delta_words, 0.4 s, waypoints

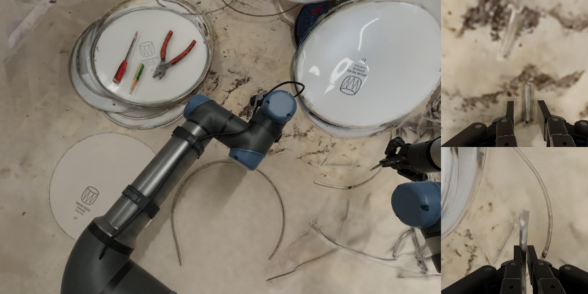R 490 639 60, 0 100 0, 46 -1 -89, 9. L 128 765 169, 0 100 0, 100 0 2, 26. Camera 794, -1 99 17, 100 1 0

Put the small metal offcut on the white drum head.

R right 0 close 8 L right 3 down 8 near 2 cw 1 close 1
